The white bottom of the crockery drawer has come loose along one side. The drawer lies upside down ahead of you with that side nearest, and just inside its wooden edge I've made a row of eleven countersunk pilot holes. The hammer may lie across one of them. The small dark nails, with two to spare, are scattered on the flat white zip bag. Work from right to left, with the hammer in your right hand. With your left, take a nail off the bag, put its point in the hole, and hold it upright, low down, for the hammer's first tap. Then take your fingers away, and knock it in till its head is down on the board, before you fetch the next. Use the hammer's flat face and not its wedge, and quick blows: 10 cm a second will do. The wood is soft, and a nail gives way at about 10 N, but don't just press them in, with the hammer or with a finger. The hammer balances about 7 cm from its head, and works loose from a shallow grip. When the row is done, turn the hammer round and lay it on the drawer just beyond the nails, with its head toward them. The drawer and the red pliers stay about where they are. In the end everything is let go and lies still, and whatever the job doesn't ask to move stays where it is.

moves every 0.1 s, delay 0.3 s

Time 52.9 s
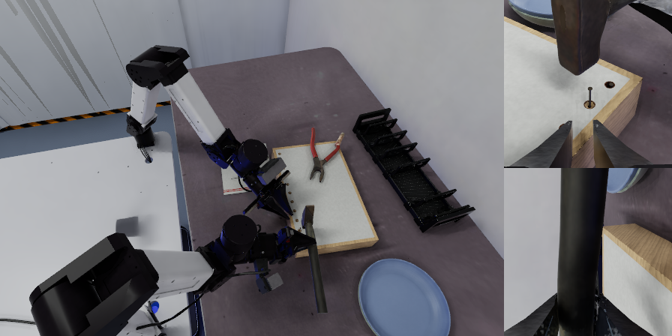C556 R532655300597521516478598504021 L522663321568539438433500426012

R504478502495499503490 L501496500
R501499502498499502490 L501497499
R496528499498499502490 L501498500
R492544497497499503490
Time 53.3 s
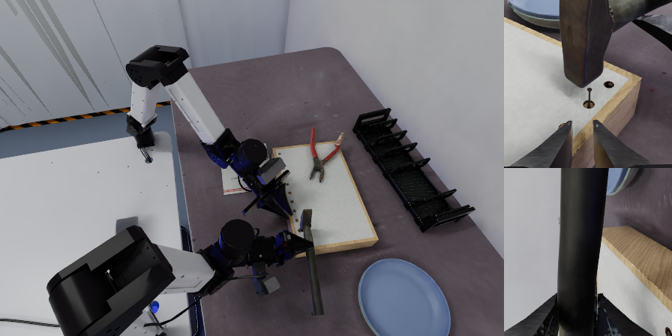C556 R533650300597518515481598506021 L522663321568539438432500426012

R498508500
R502484502497498502490
R505470505498498501490
R501498502
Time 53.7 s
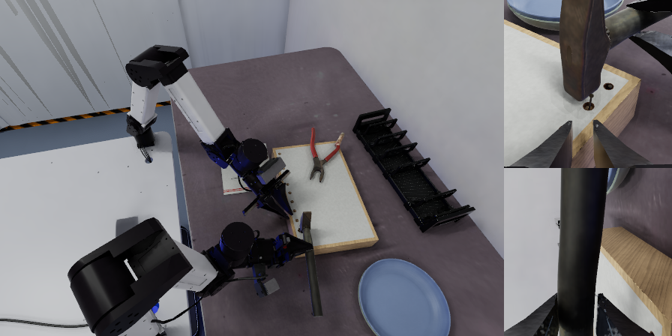C556 R532657299597519515480598506021 L522663321568538438432501426012

R495530499497499502490
R492544497497499503490
R498507500
R503477503
